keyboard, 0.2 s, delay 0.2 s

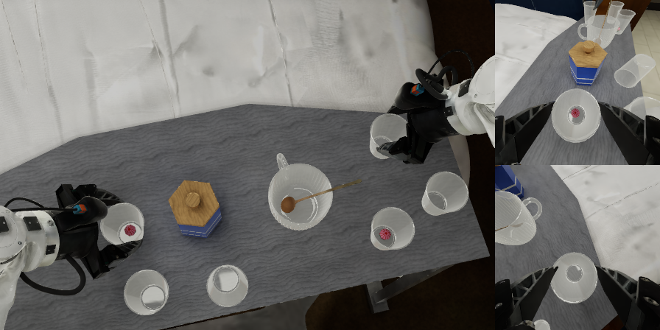R 240 915 381, -48 87 15, 31 1 95, 68. L -196 917 224, 57 77 29, 46 0 -89, 69. Camera 981, 0 94 33, 100 0 0

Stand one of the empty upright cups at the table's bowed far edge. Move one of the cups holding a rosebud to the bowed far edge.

R> d1 r1 x6 L> r1 x7
